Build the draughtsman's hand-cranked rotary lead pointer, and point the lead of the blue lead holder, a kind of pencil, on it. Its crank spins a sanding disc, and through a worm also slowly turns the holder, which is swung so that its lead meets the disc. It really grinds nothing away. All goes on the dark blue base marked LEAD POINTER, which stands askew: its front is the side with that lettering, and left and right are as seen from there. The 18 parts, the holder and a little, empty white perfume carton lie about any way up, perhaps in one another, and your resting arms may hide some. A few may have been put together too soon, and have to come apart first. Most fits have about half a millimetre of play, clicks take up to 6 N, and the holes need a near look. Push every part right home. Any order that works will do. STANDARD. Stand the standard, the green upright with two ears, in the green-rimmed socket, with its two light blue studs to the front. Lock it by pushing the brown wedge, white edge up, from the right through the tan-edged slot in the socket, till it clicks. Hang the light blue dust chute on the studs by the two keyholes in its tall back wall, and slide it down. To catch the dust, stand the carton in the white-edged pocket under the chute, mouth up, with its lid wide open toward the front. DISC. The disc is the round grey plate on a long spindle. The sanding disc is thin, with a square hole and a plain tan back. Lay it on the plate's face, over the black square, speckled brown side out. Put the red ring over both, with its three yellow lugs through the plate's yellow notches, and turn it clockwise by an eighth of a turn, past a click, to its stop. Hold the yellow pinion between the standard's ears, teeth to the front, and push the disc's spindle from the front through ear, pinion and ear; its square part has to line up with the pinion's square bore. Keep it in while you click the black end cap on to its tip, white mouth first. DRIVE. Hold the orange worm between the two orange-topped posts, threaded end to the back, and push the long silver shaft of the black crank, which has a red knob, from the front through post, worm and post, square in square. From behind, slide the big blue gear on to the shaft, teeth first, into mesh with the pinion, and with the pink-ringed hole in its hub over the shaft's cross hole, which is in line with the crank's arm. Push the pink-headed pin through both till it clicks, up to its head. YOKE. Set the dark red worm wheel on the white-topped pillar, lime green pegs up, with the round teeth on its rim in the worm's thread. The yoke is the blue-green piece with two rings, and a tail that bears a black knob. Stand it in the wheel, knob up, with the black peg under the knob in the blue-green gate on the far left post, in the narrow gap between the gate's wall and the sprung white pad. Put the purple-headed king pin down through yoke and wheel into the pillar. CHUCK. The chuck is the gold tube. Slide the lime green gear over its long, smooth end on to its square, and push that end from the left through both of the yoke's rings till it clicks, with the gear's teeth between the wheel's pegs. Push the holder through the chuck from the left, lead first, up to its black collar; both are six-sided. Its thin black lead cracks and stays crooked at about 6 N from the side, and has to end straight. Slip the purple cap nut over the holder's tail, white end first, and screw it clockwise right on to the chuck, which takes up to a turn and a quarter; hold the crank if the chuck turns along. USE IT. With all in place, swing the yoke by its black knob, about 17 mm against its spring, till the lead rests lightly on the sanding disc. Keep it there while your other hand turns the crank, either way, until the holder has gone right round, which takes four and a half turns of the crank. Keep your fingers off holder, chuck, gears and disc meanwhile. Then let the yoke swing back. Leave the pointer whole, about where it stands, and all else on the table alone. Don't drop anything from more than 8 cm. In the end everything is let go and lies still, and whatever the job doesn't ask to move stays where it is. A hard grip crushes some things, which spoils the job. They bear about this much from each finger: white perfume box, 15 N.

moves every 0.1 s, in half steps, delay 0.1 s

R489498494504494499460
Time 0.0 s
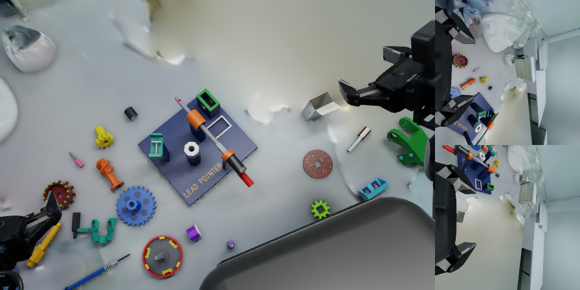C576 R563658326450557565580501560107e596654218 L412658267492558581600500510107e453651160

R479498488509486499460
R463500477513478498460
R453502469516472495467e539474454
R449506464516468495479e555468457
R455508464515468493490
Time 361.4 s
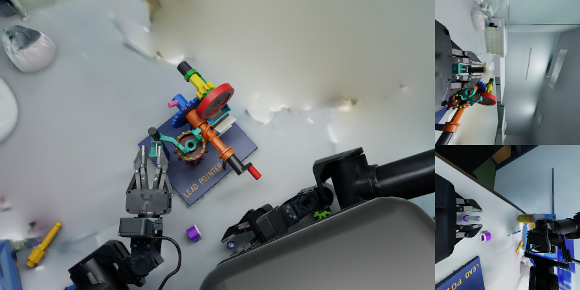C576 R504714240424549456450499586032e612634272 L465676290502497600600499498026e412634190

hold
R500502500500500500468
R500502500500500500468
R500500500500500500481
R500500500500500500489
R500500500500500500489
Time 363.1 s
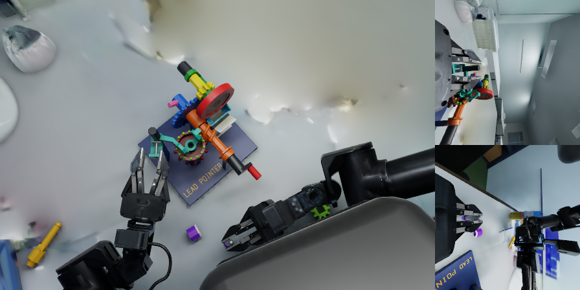C576 R502700244418538457454501589012e616630273 L465671287515486598599510486030e410631190

R493440532483512519490 L497472490518518517500
R495454528489510515490e513500486 L494480494514512515500
R495458528487510514490e512502483 L495476496514514513500
R492444531481514519490 L498470493518518515500
R495456528486510516490 L492476497514512513500
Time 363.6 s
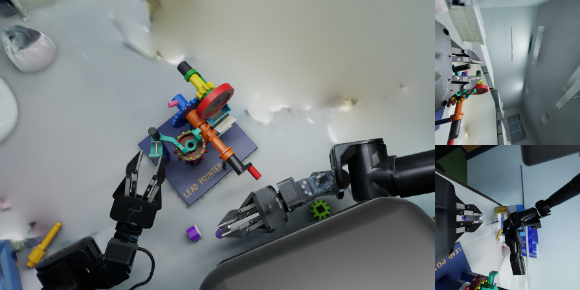C576 R499685251409517462463508593012e619629270 L466664283533475591593525473030e407627190

R495456526488510517490 L492476497514512515500
R493444532483512519490 L498470493518518517500
R494454525487510514490 L492476497514514513500
R494454525489510515490 L494476498514512513500
R492440531483512519490 L496470492518516517500
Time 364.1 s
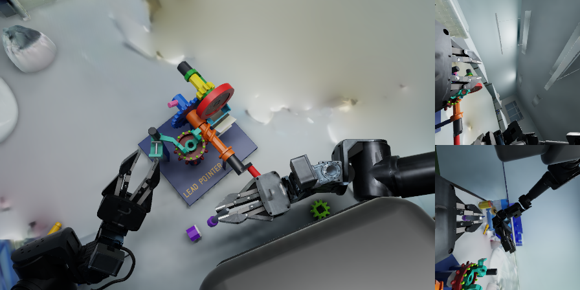C576 R498674257405501469469514594012e620630269 L466658281546469583586538466030e405624190

R492452525486510516490 L495474496514514513500
R490452522488510517490e499512485 L492474497514514513500
R490440530482512521490e498516482 L498470493518518517500
R492450525485510518490 L492474497514512513500
R492450523488508517490 L494474498514512513500
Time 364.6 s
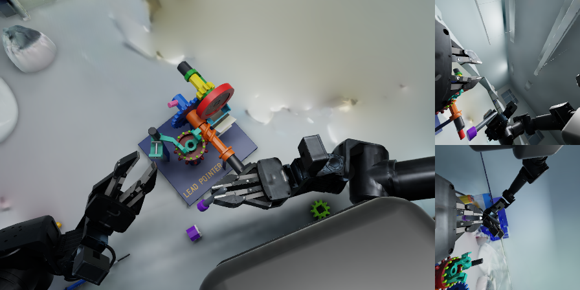C576 R496661264404482480476523594012e620632267 L466652278562466570575553460030e403621192

R490438528482510521490 L499472491518516517500
R490448524485510518490 L494474498514512513500
R490450522488510517490 L494474498514514513500
R492438531485512520490 L498470493518518517500
R492446525485510518490 L494472498517512512500
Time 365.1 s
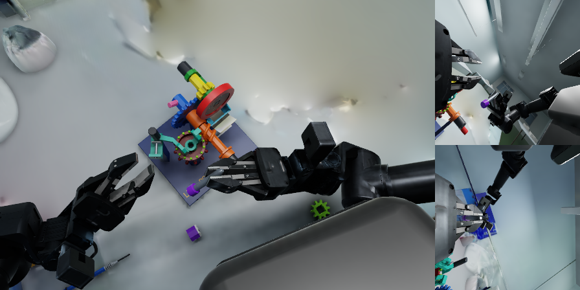C576 R493648271407465492480532593012e618634265 L467646275576466556562566457030e401617194

R492450523486510516490e491518484 L494472498517512512500
R491448527485510518490e489520482 L498474495516514514500
R492450525485510518490 L496472499514512513500
R495470513492506510490 L497484501508506507500
R495456521489508515490 L515474505511510510500
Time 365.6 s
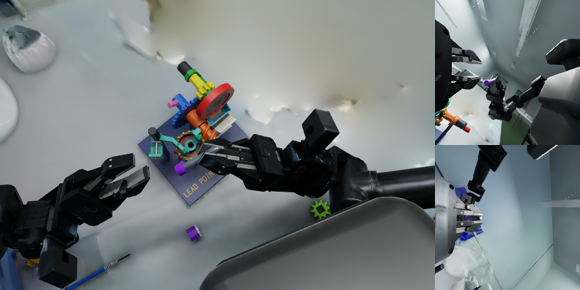C576 R491635277413452505483540590012e615638262 L467640273585468542549577460030e400614197

R492432537482514523490 L534462505516516514500
R492450523488508517490 L525466508512510508500
R496482505496502505490 L508486507506502502500
hold
hold
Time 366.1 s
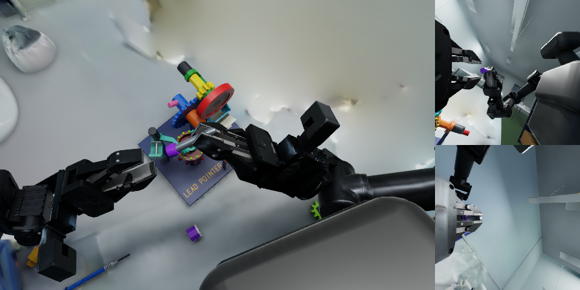C576 R490627282419444515484546587012e612641262 L471635273590471534541583463030e399612199

hold
hold
L503498503
L507496504498500499500
L511496504
L512496502498500499500
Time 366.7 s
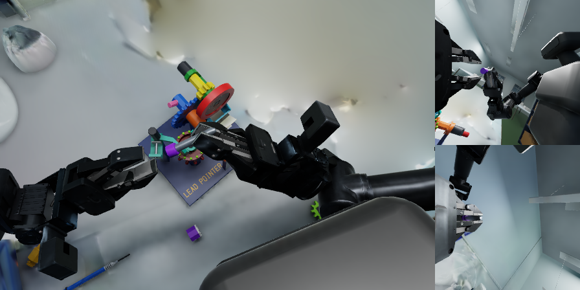C576 R490626282419444515484546587012e612641262 L472634274589471534542583462030e399613199

L508498501
L508498501498502499500
L508498503
L512496502498500499500
L512496502
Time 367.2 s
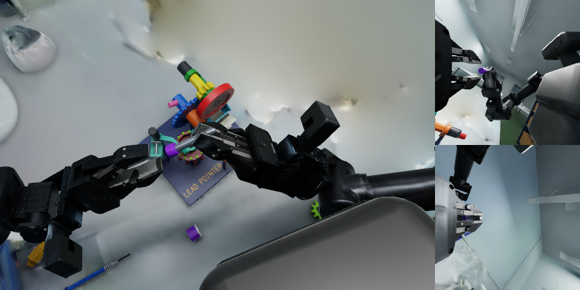C576 R490626282419444515484546587012e612641262 L474633275589470534542582461030e399613200

L506498500
L504500501
L508498503
L511496504
L511496504
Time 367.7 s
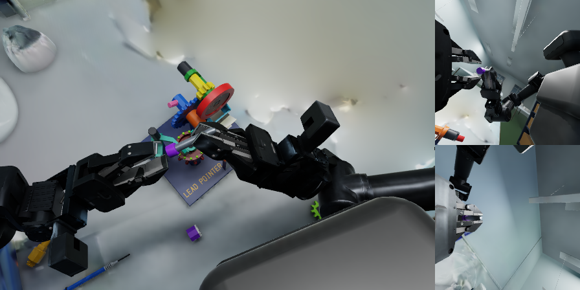C576 R490626282419444515484546587012e612641262 L476632276589470535542582461030e399613200

L512498502
L508498501
L508498501
L509498503
L511496504
